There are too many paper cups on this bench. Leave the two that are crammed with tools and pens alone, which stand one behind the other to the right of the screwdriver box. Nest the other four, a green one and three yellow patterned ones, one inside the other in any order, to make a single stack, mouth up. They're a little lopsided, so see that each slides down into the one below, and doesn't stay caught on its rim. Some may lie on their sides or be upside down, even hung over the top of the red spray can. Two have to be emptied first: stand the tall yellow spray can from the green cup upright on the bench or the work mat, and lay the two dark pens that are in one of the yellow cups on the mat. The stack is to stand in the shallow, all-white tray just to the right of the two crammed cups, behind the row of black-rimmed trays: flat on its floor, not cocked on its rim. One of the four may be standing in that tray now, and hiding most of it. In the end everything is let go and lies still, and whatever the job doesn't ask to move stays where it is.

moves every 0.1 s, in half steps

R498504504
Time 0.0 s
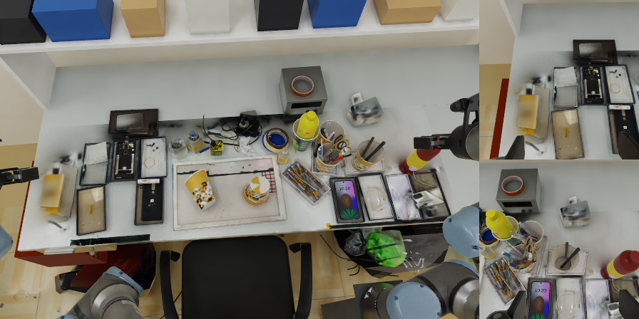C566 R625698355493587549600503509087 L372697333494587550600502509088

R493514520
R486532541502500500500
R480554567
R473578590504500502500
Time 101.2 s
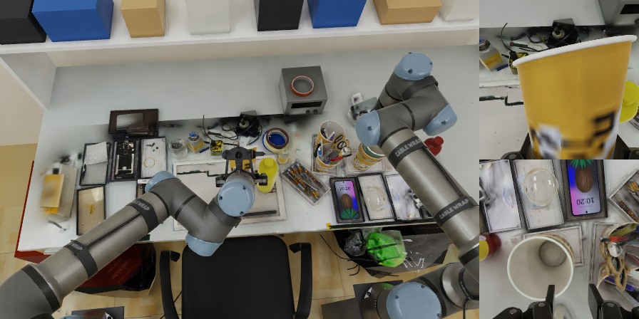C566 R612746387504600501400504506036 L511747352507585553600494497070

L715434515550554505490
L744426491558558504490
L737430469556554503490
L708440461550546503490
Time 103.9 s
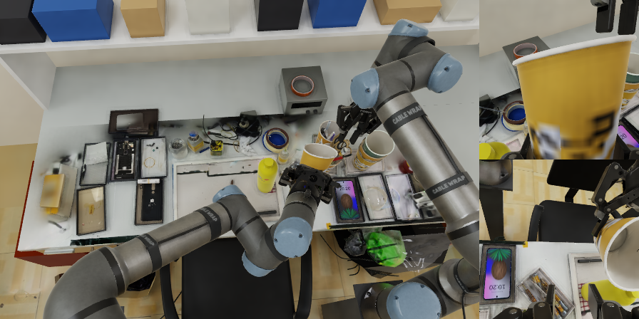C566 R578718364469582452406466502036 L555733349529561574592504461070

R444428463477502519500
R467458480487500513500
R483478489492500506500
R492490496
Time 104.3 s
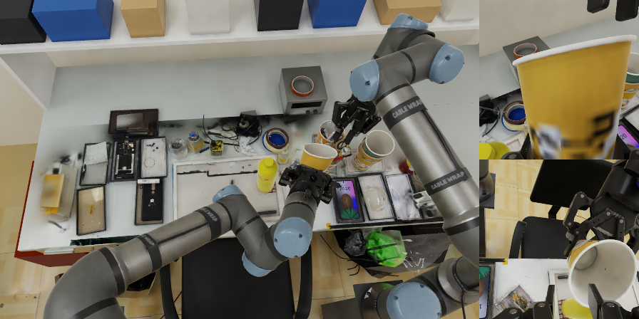C566 R573711360464576447409460505036 L555733349529561574592504461070

R496496498
hold
hold
hold
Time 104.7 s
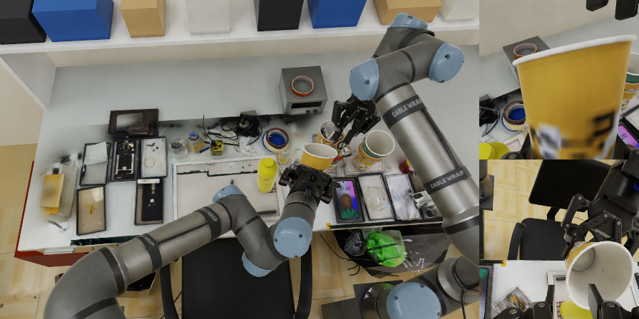C566 R572711360463576446409459505036 L555733349529561574592504461070

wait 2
R496510494
R491518487
R489526483
R487530477
R486532475502500498500
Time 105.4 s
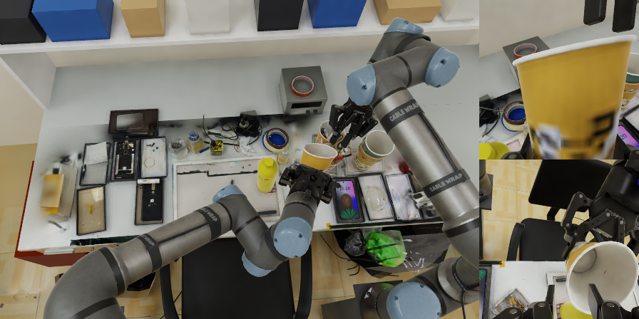C566 R571713359463576446409459505036 L555733349529561574592504461070

R484534473
R484534473
R489528477
R491520483502502500464
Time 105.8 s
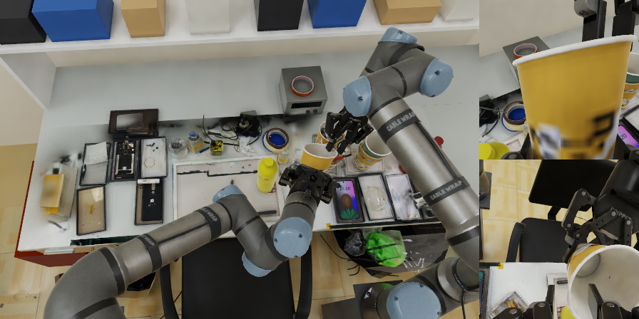C566 R569718356464576446408460505036 L555733349529561574592504461070

R495512488502502500464
R498506492502502500464
R500502496
R500502498500500500472
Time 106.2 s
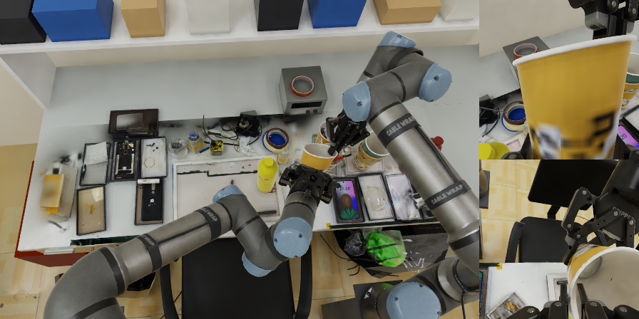C566 R569719355464576447408460505012 L555733349529561574592504461070

R500500498500500500488
L500500498500500500517
L500500500500500500517
L500500500500500500517
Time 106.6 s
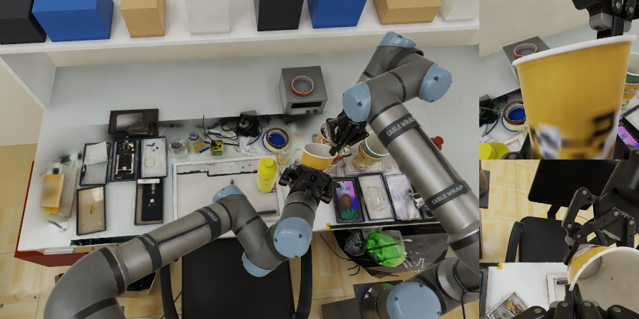C566 R569719355464577447408460505003 L555733349529561574592504461070

L500500500500500500517
L500500500500500500517
hold
R517480519 L497482488
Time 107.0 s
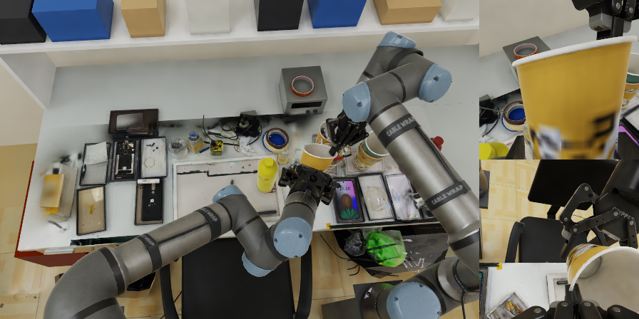C566 R568719355464576447408460505003 L555733349529561574592504461087

R534460538 L497466476
R558432569 L493440458
R576412590 L491420444
R565426576 L491430452
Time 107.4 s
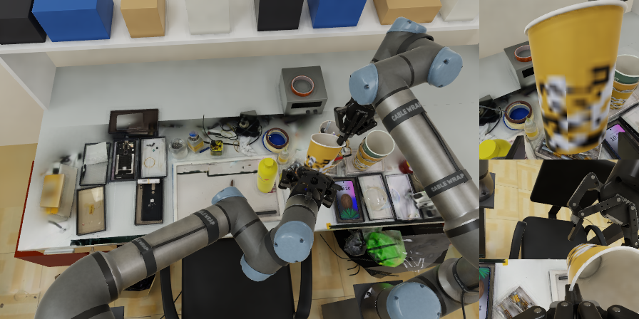C566 R574712361464576447408460505003 L554728345529561573592504461087

R547446555 L494448466
R528470532 L495468480
R515486517 L497482490
R507494510 L498490494
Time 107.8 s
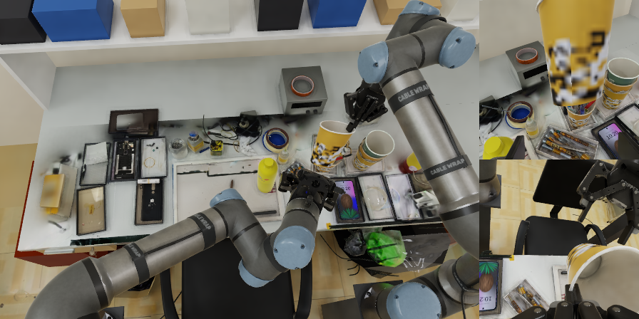C566 R578707366464576447408460505003 L554723341529561574592504461087

R504498506 L500494498
L500496498
hold
R498504498
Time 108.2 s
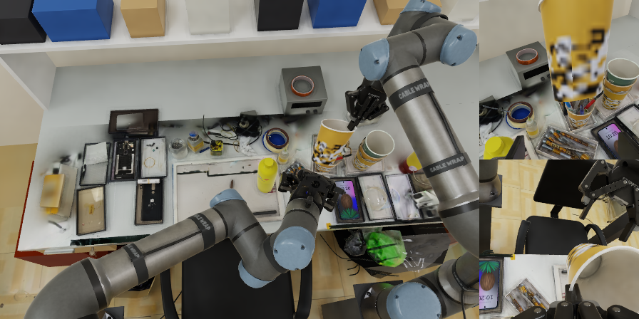C566 R579706367464576447408460505003 L554722341529561574592504461087

R498504498
R498504498
R498502496
R498500496
R498498498
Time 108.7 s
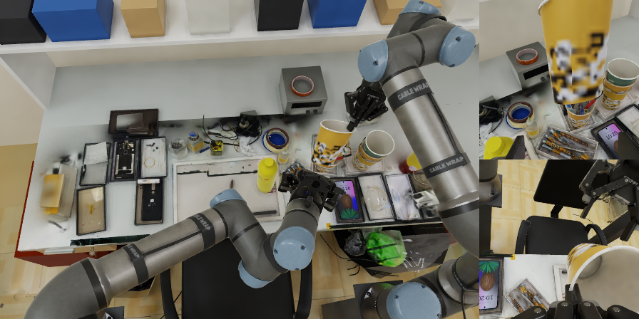C566 R579707367464576447408460505003 L554722341529561574592504461087

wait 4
R510506507506498502497
R540526528518490503497
R584556555536480506497
R633590584554468505497
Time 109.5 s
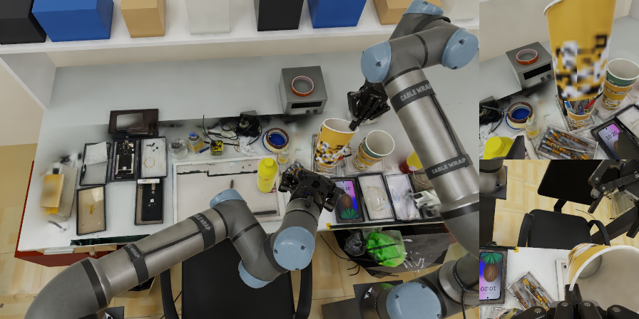C566 R583709370465580451409459499003 L554722341529561574592504461087

R681612607570458502497
R720624619578452495497
R680598593562460494497
R694592588561460488497
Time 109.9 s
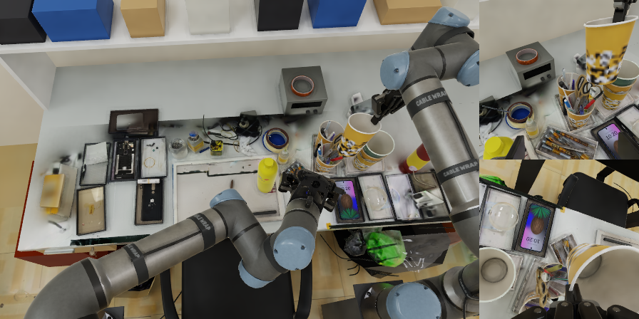C566 R605723382472591470412463471003 L554722341529561574592504461087

R693582578557462482497
R689574569555464481497
R660558552543470481497
R612540535529480486497
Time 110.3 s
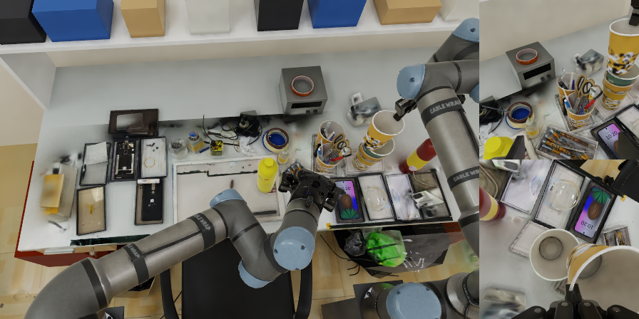C566 R626731391481597488415478452003 L554722341529561574592504461087

R569524520517488491497
R537514510510494495497
R518508503504496498497
R510504501
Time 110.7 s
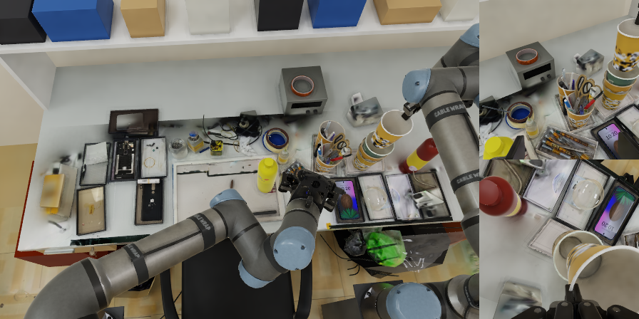C566 R632733393484598493417482448003 L554722341529561574592504461087

R506502500
R504502500
hold
hold
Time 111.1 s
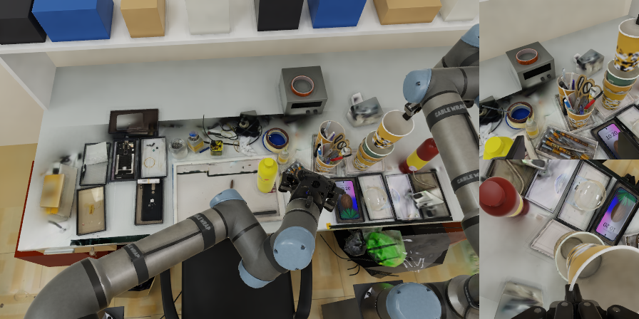C566 R633734393484598493417483447003 L554723341529561574592504461087

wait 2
R498514500
R496526500
R496536500
R496542500500502500497
R496536500
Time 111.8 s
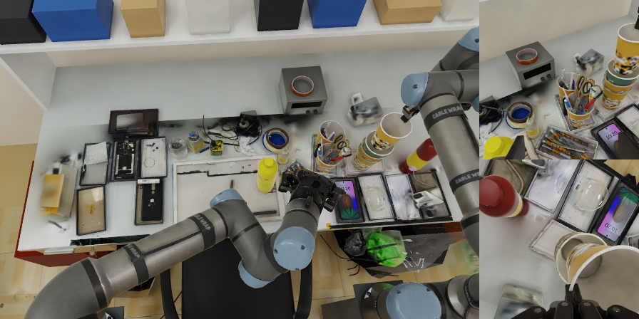C566 R633737393484598493417483447003 L554723341529561574592504461087

R496538500
R496540500
R494544500
R494546500502502500497
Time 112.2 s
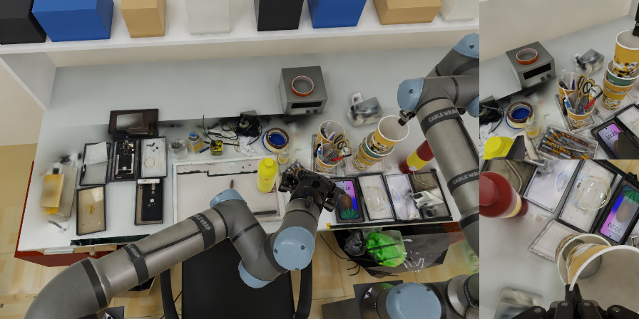C566 R632742393484598493417483448003 L554723341529561574592504461087

R494548500
R494548498
R496542500
R496542500
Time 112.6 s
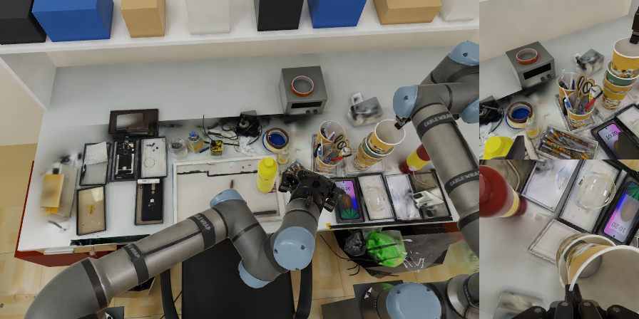C566 R632747392484599493416483448003 L554723341529561574592504461087

R496542500
R496544500500502500497
R496548500
R496542500
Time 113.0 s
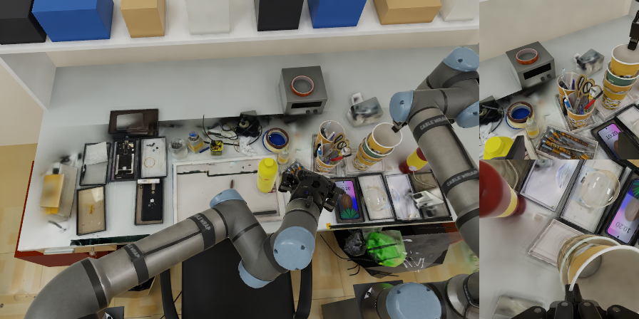C566 R632753392484599494416483448003 L554723341529561574592504461087

R496536500
R496530500
R496522500500500500517
R496514500500500500517
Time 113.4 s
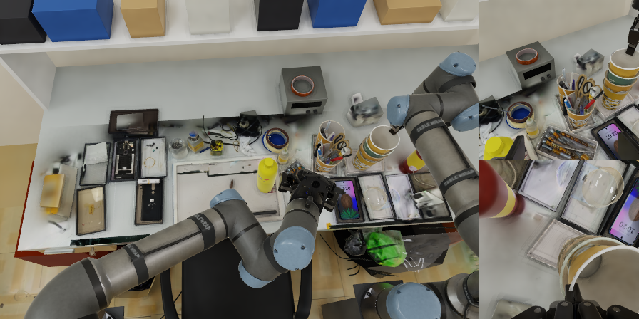C566 R631757392484599494416483449003 L554723341529561574592504461087

R498508500500500500517
R498504500500500500517
R498502500500500500512
hold
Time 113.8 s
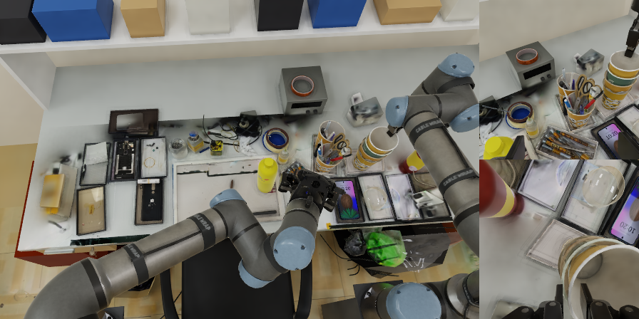C566 R631758392484599494416483449020 L554723341529561574592504461087

R504470502
R508440504
R508394504500500500516
R508356504500500500516
R508330502502500500540
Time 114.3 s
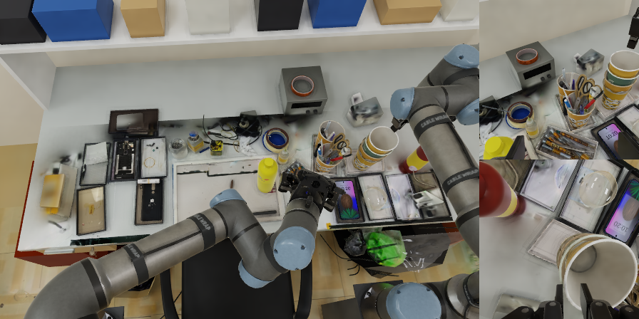C566 R632748393484599493416483449023 L554723341529561574592504461087

R506314500502500500540
R504354500502500500540
R504396498502500500540
R502438498500500500540
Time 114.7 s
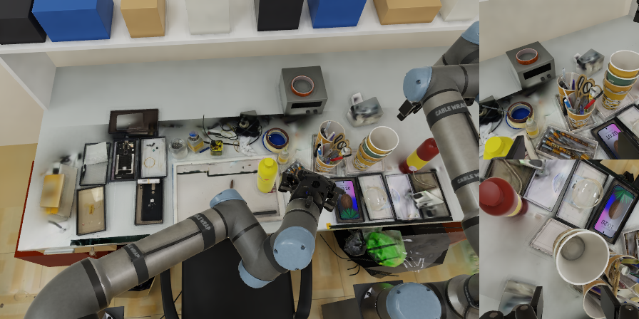C566 R632731393484599493416483449059 L554723341529561574592504461087

R502466498500500500529
R502480498500500500524
R502488500500500500516
R502492500500500500508
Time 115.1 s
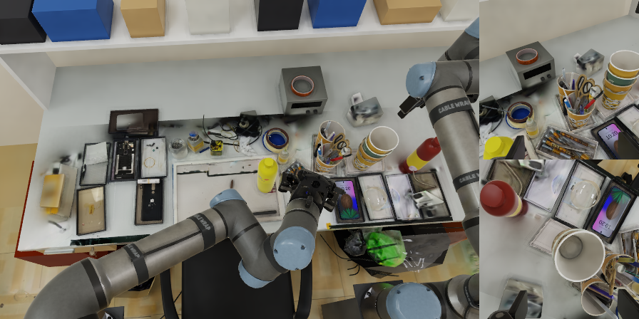C566 R632728393484599493416483449086 L554723341529561574592504461087

R502496500
hold
hold
hold
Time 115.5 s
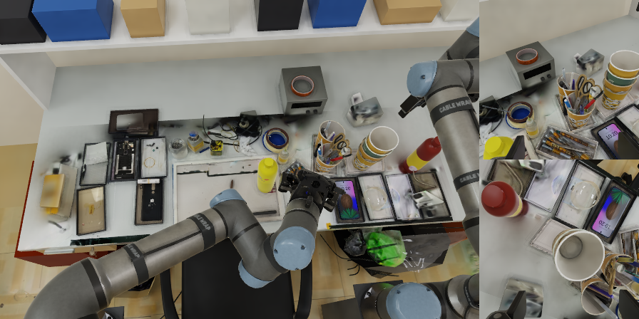C566 R632727393484599493416483449087 L554723341529561574592504461087

hold
hold
hold
hold
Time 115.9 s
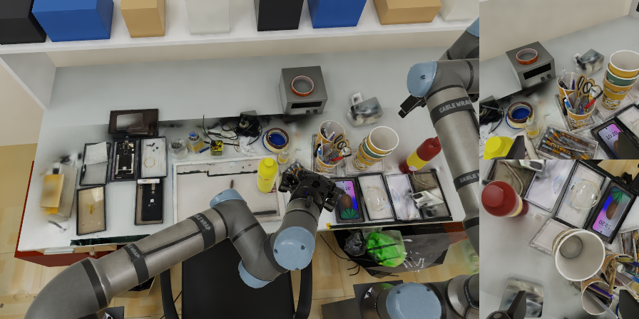C566 R632727393484599493416483449087 L554723341529561574592504461087

hold
hold
hold
hold
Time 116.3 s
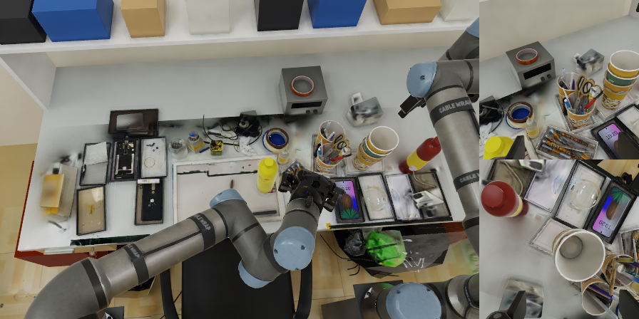C566 R632727393484599493416483449087 L554723341529561574592504461087

hold
hold
hold
hold
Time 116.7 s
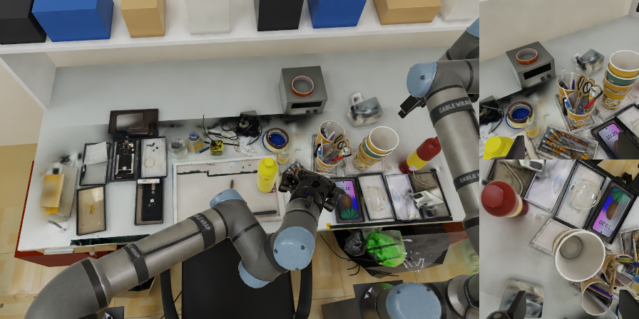C566 R632727393484599493416483449087 L554723341529561574592504461087

done
